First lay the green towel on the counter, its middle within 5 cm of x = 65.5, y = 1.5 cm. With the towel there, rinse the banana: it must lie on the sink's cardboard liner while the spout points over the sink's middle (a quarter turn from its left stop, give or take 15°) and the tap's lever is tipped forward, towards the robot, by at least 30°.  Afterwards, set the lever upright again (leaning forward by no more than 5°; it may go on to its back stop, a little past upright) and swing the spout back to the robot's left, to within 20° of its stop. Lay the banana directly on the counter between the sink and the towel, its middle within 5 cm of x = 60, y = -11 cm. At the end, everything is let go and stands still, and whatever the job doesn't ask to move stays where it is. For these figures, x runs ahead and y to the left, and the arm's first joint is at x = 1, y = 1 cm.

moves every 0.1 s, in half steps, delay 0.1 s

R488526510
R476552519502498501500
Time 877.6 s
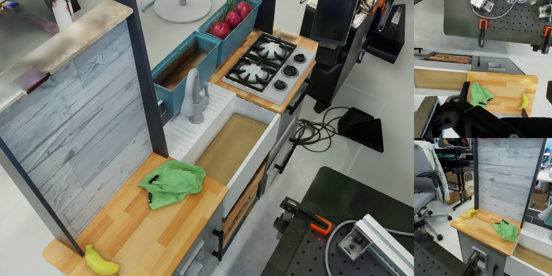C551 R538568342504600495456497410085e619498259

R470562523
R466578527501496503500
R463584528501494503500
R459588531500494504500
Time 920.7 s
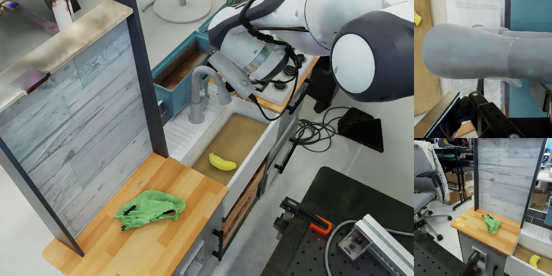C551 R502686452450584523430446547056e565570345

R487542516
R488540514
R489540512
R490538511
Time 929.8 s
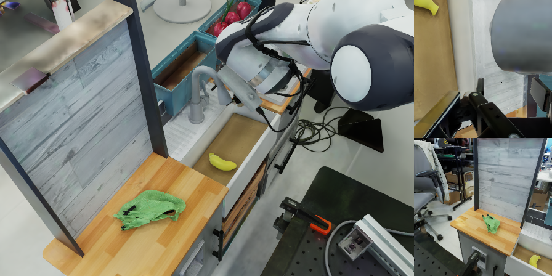C551 R510695451452584525430447548056e567573346

R580416438502486496500
R553432442500488496500
R530454446499492497500
R512472450496494498500
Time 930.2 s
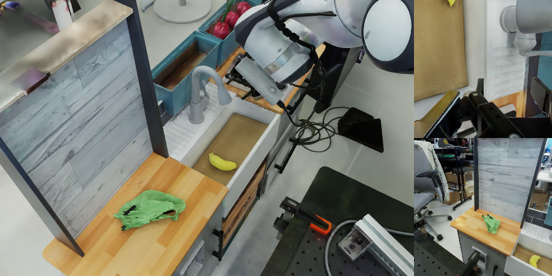C551 R520687449453585525428447545056e573561347

R504484457498494499500
R505488464
R507488470
R508488472
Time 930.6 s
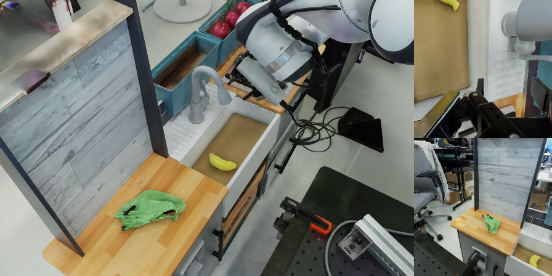C551 R520685446453585524427447543056e574558346

R509496473
R509504478
R507510483
R502510492
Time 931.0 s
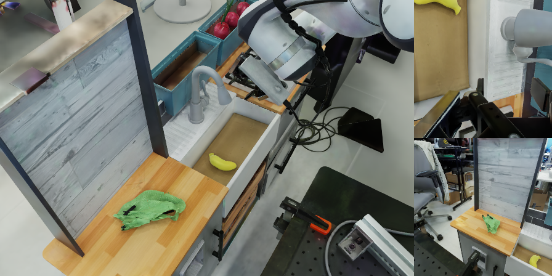C551 R521683444452585523426447542056e575554346

R498508499
R495504504
R496502507
R496502507
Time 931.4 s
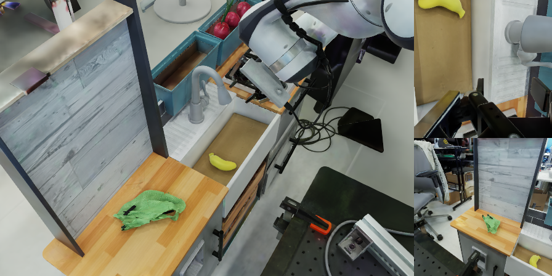C551 R522684442453585522426448543056e575554346

R498502508
R498502508
R496502507
R496502507
R496502507
R497504505
R498504504
R498506504
R499506502
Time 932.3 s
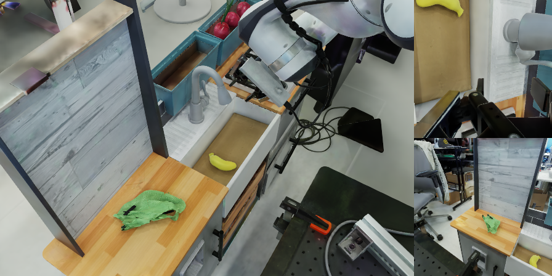C551 R521684443452585523426447543056e575554346

R499506502
hold
hold
hold
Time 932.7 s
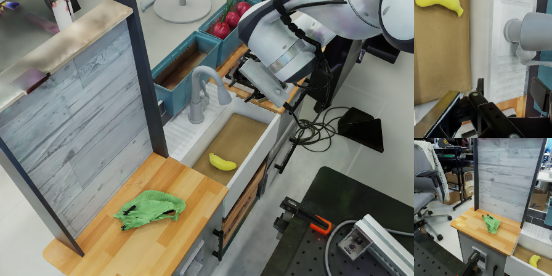C551 R521685443452585523426447543056e575555346

hold
R497496489503492495500
R491496477508484489500
R487494464514472482500
R486492450518464478500
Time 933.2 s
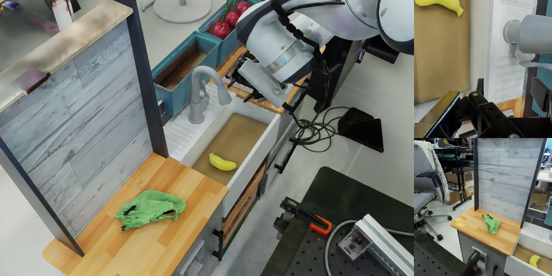C551 R520685443453585523425448540056e574555346

R487492439520458474500
R489486434521456473500
R485480434521454473500
R483476433521452473500
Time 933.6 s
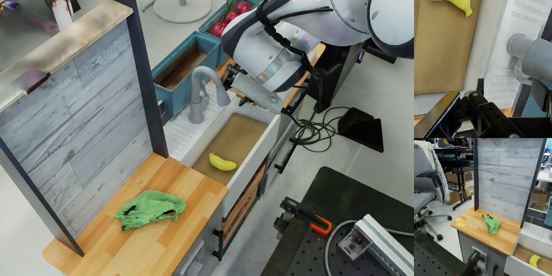C551 R516686438458587524414453520056e570553344

R479474437521452473500
R477474441521452473500
R478476448521452473500
R479478453519454472500
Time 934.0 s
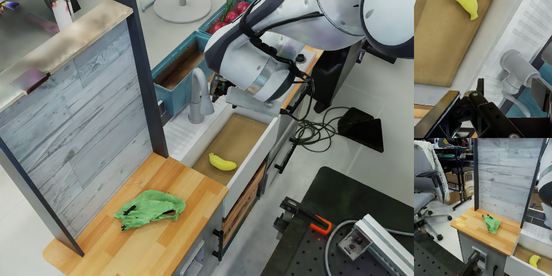C551 R510684432463589526407462497056e566550341

R480478460520454470500
R479478467522454471500
R477478470522454471500
R478480473521454473500
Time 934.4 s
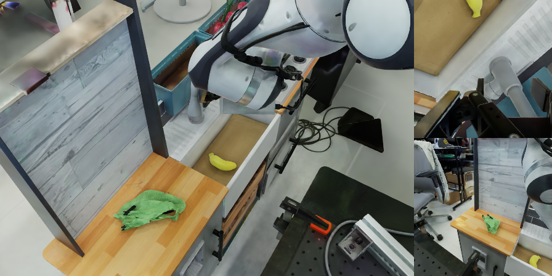C551 R503682429468590529407475474056e559549337

R480480478521454473500
R481480484521454473500
R487482486517458475500
R490486488516464479500
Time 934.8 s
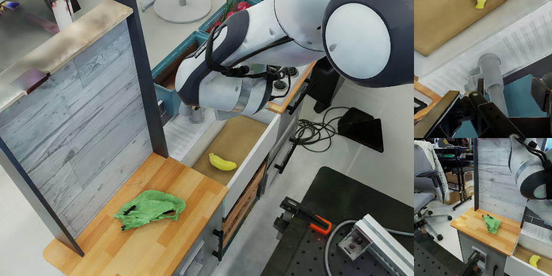C551 R498681428472591532412490454056e554549334

R499488488510474485500
R506492489506484489500
R512494490504490493500
R514496491501492494500
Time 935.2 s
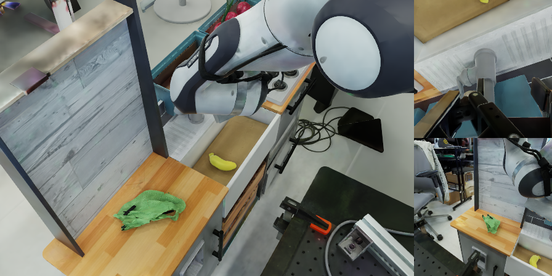C551 R495680427474590534417497445056e551549332

R541508483497486489500
R567522476490478484500
R566522473488480485500
R568538465481478484500
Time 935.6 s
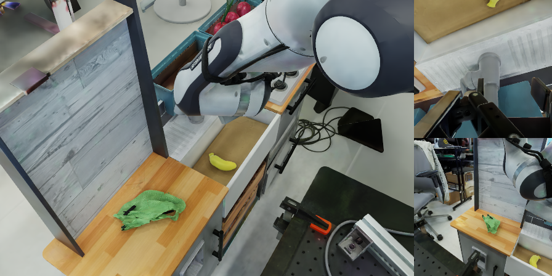C551 R499682427477591533419501441056e551549332

R562548458478474482500
R555552454478474482500
R543564452478474482500
R530570455480476483500
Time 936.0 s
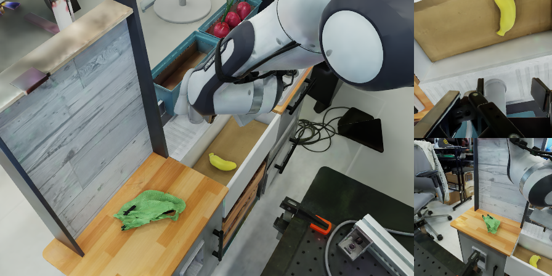C551 R507688423482596523426502433055e554550334

R517570459483478485500
R509564471486480488500
R503552481489484490500
R502542488491486491500
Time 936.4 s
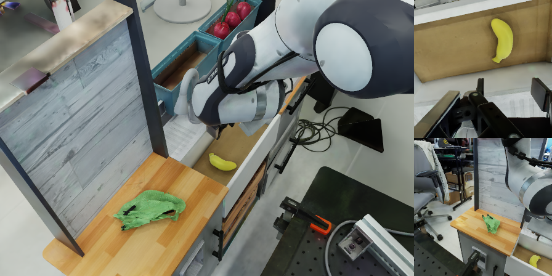C551 R511697417487598514432501426055e553553335

R500536491492488494500
R500530491492490494500
R499528493492490494500
R501526494492490494500
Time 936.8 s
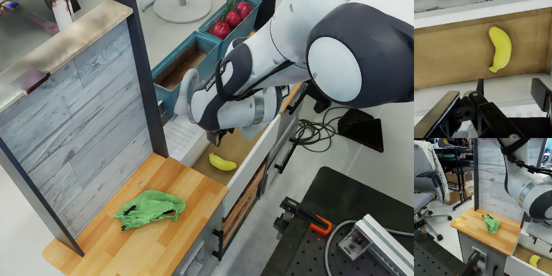C551 R511702415489599510435501424055e552557335

R501524494494490495500
R502524492494490495500
R501520494496492495500
R503516495496494495500
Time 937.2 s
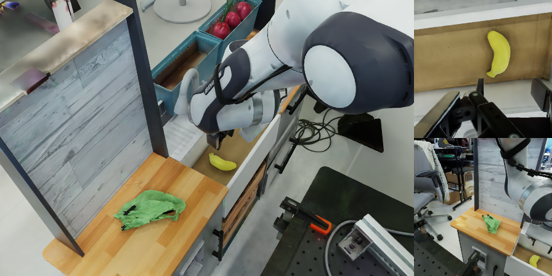C551 R511705414490599508438500422055e552559336

R502510496496496495500
R501506498496496498500
R501506498
R501506498
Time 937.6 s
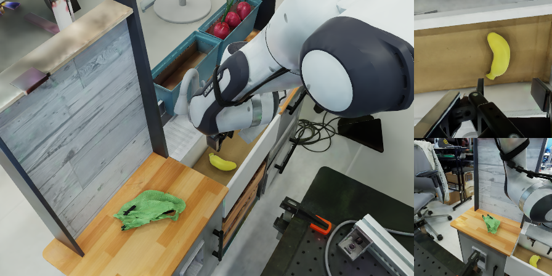C551 R511706414491599508438500421055e551560336

R503506499
R503504499
hold
hold
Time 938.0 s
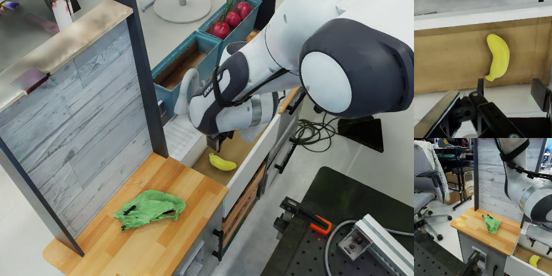C551 R511706414492599506439500421055e551560336

hold
hold
hold
hold
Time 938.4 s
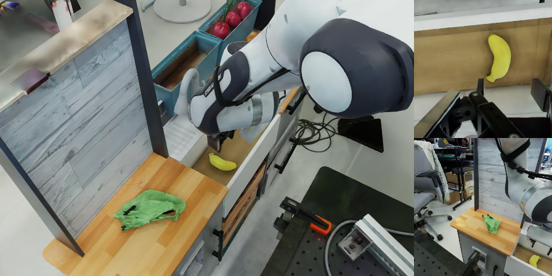C551 R511707414492599506439500420055e551561336

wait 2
R494526499500504500500
R490554502500510500500
R489582503500514500500
R488598505500516500500
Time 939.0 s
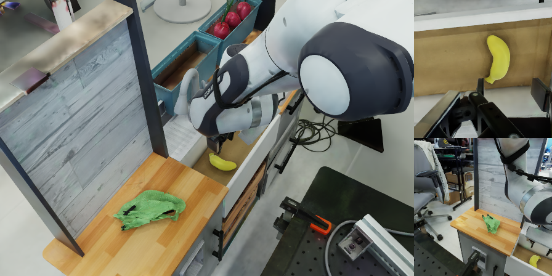C551 R511709413492599506439500421055e551563336

R489586508502514501500
R488576510502512501500
R486564513504510502500
R488554514504508502500
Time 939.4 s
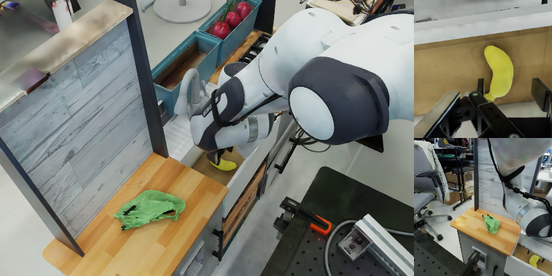C551 R511722412493600505436499423055e550574337

R489546512504508502500
R492532511504506502500
R493526510504506502500
R493522510502506501500
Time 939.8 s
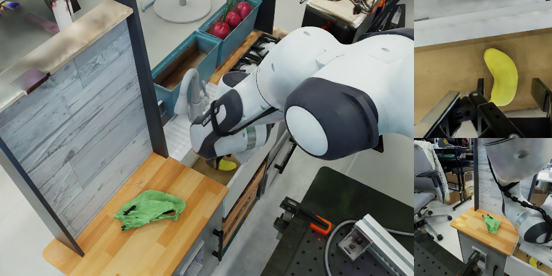C551 R510728413493600505436499423055e550581337

R495522509502506501500
R496524507502506501500
R497524505502506501500
R496524503502506501500
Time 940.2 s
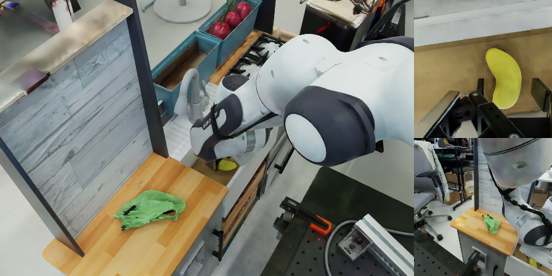C551 R510730414492600506436500423055e551584337

R496520503502506501500
R495514502502506501500
R495508504502506501500
R495504504502506501500
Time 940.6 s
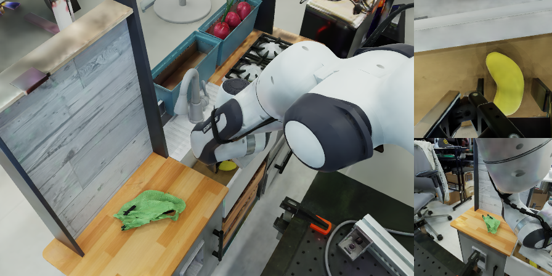C551 R510733414492600506436500423055e551586337

R495502504502506501500
R496502503500506500500
hold
hold
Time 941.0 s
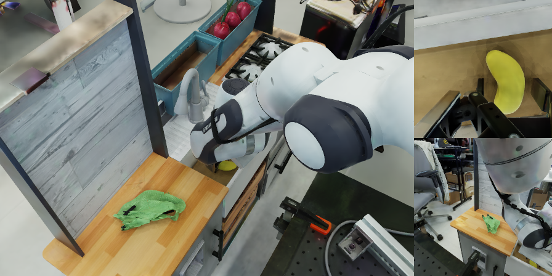C551 R509733414492599506435500424055e551587337

hold
hold
hold
hold
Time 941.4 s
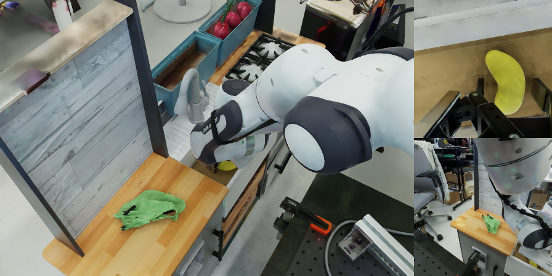C551 R509733414492599506434499425055e551588337

hold
R501498498500500500460
R501498498501500498460
R501498498501500498460
R501498498501500498460
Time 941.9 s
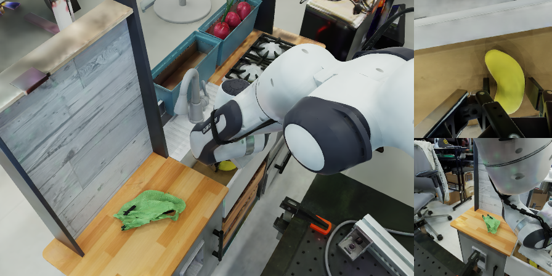C551 R509733414492599506434499425039e551588337

R503498499501500498466
R504500500500500500469
R504500500500500500470
R504500500500500500470
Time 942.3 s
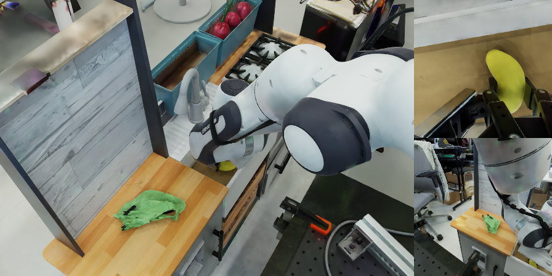C551 R509733414492599507434500425031e551588336

hold
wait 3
R501468498
R501436498502498501490
R501392498
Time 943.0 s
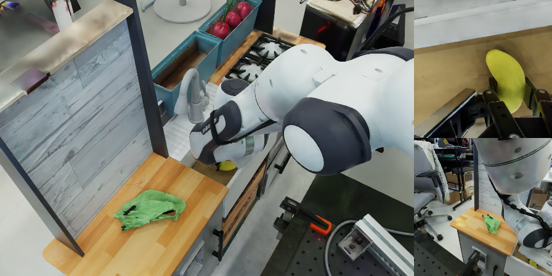C551 R509733414492599507434500425031e551586337

R502354496503496504490
R499334481503494504490
R496326464503490504490
R483346424500490504490
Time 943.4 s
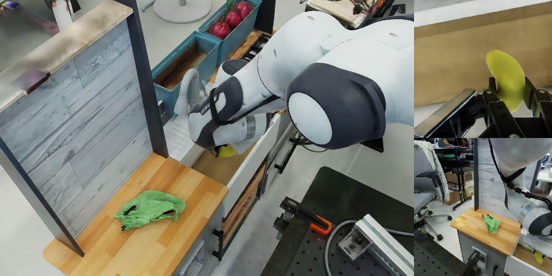C551 R508717417491599509433501425031e550572337

R470370389500488504490
R465410373500490504490
R464442371503490504490
R468464380503494504490
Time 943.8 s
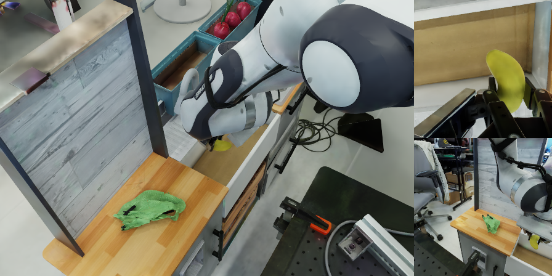C551 R503700406489599508436500423031e549554332

R470480389503496504490
R468488397504498505490
R463492406504498505490
R467506424504498505490
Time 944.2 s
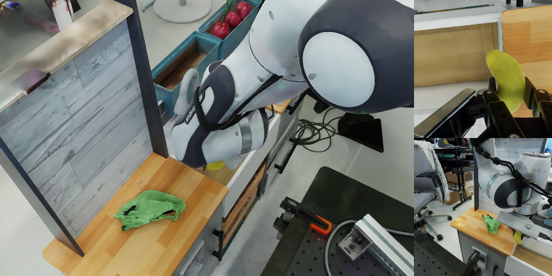C551 R498700390488599509439500421031e546548327

R473516443
R480522460
R485524476
R486526488
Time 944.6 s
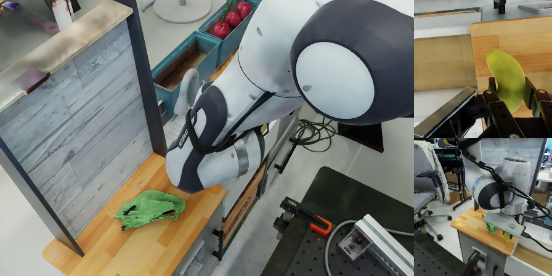C551 R495703380488599509440500420031e543548324

R487526495
R484524501504502505490
R482522504504502505490
R478520507503502506490
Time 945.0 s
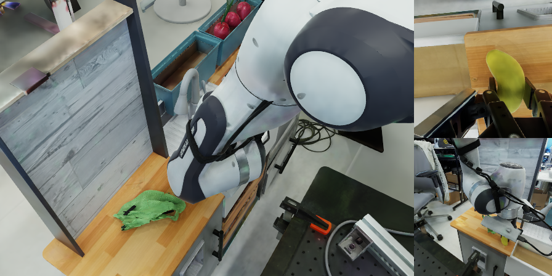C551 R496706378488599509440500420031e542550324

R477520509503502506490
R477520510503502506490
R477516510502502505490
R477510513502502505490
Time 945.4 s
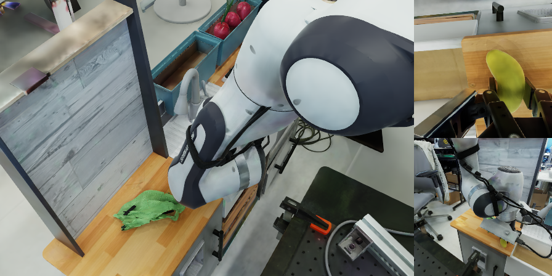C551 R496709378489599509441500420031e541552325

R477506513502502505490
R477504513502502505490
R478504511502502505490
R482504509
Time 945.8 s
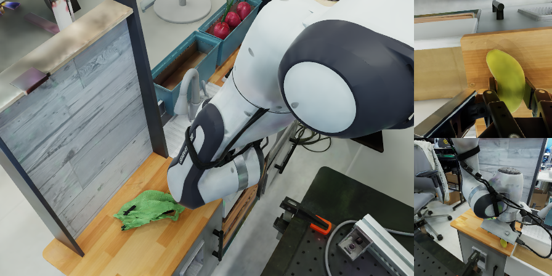C551 R495710378488599509440500420031e541553325

R487502507
R495502504
hold
hold
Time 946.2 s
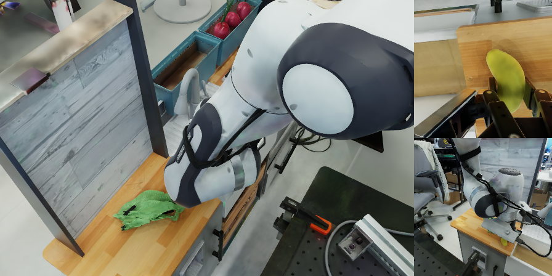C551 R493710379486599510439500421031e541554325

hold
hold
hold
hold
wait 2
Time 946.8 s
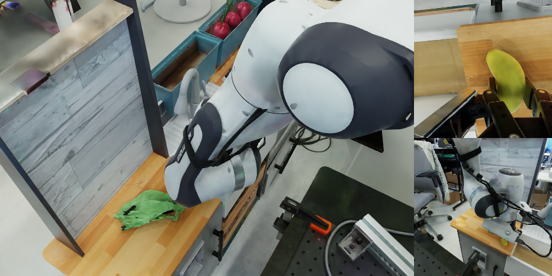C551 R493710379486598510440500420031e541554325

hold
hold
hold
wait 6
R501500498500500500530
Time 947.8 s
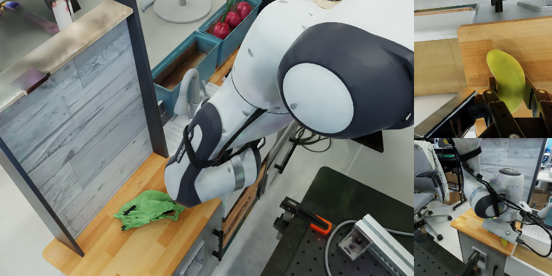C551 R493710379486598510440500420030e541554325

R501500498500500500530
R501500498500500500530
R500498500500500500523
R496492503502500501514
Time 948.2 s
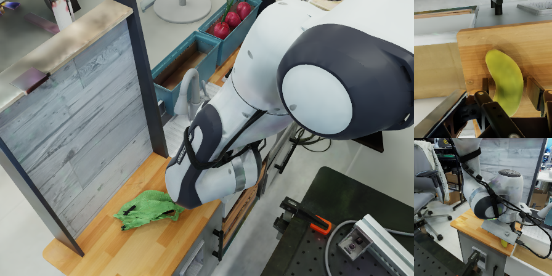C551 R494711379487599510440500420050e541555326

R495490504502500501507
R495492504
R496492503
R496492500
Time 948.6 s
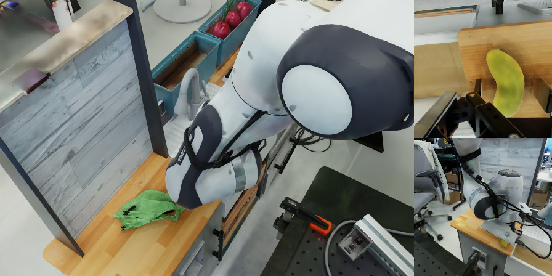C551 R494711379486599510440500420061e541555326

R496494500
R498494499
R499496497
hold
R500474496
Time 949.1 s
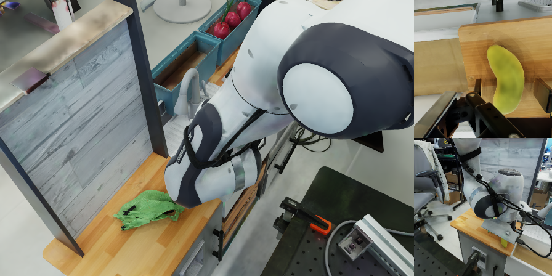C551 R493710380486598511440500420061e541554325

R502448496
R506410492
R513382489
R526366480
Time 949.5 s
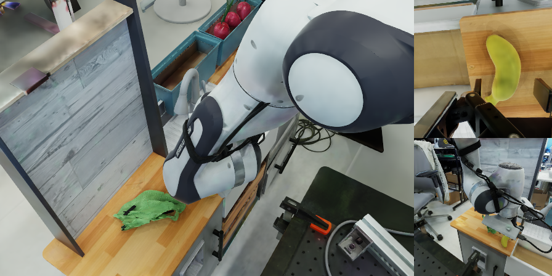C551 R492704380485598512440500420061e542549324

R537362472496502495500
R541382469496502495500
R542404468496502495500
R534442473496504495500
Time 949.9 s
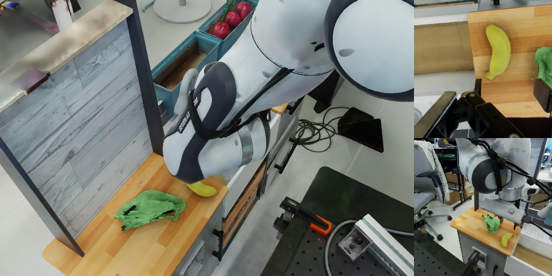C551 R494685379484598511441500419061e547535319

R526470480497504496500
R518490487
R511500492
R508502497
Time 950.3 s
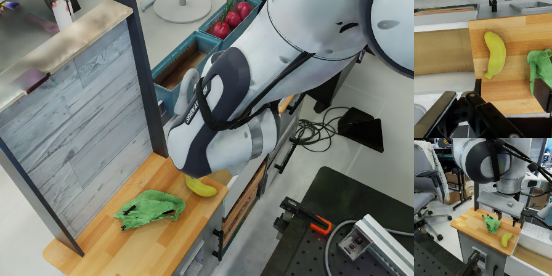C551 R497680377485598511441500419061e550528316

R504500500
hold
hold
hold
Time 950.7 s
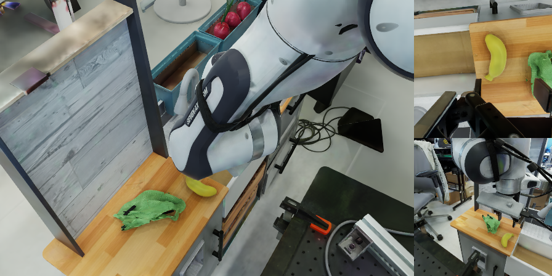C551 R497680376486598511440500420061e549528315

hold
hold
hold
hold
